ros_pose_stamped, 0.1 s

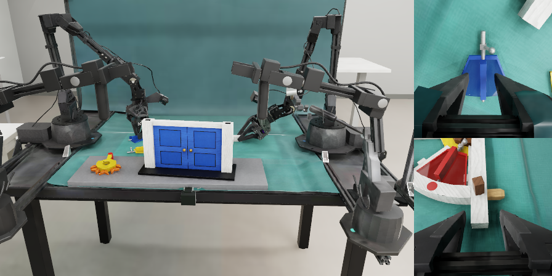R 30 -161 13, -1 83 -56, 100 1 0, 37. L 25 227 17, -1 0 -100, -86 -51 1, 29. Camera -1175 -92 477, 93 4 -36, 5 -100 0
right_pose: {position: {x: 0.0299, y: -0.1613, z: 0.0127}, orientation: {x: -0.621, y: -0.630, z: -0.329, w: 0.331}}
right_gripper: {position: 0.0372}
left_pose: {position: {x: 0.0251, y: 0.2270, z: 0.0167}, orientation: {x: 0.870, y: -0.493, z: -0.003, w: 0.003}}
left_gripper: {position: 0.0286}

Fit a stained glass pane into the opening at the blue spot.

right_pose: {position: {x: 0.0272, y: -0.1594, z: 0.0144}, orientation: {x: -0.616, y: -0.634, z: -0.329, w: 0.332}}
right_gripper: {position: 0.0378}
left_gripper: {position: 0.0277}
